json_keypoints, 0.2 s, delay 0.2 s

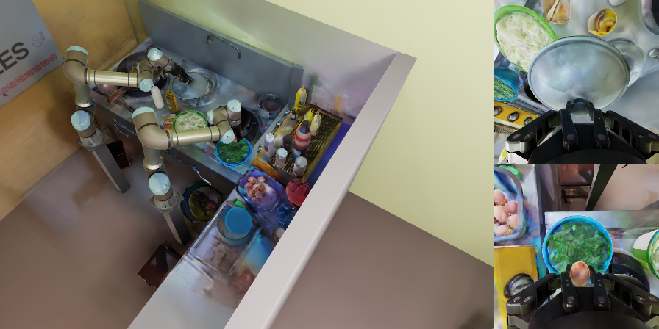R 525 -499 211, -1 0 -100, -7 100 0, 41. L 629 -13 335, 48 -31 -82, 55 84 0, 41. Camera -435 -1386 1998, 41 34 -85, 64 -77 0
{"right": {"points": [526.0, -499.4, 331.5, 527.5, -529.7, 211.4, 523.2, -468.4, 211.6]}, "left": {"points": [571.9, 24.2, 433.9, 646.0, 12.3, 335.5, 612.8, -38.5, 335.3]}}

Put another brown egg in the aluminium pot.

{"right": {"points": [605.4, -398.6, 318.2, 606.6, -428.3, 198.1, 603.0, -368.1, 198.3]}, "left": {"points": [571.8, 24.2, 433.9, 635.1, -4.5, 335.5, 623.9, -21.6, 335.5]}}
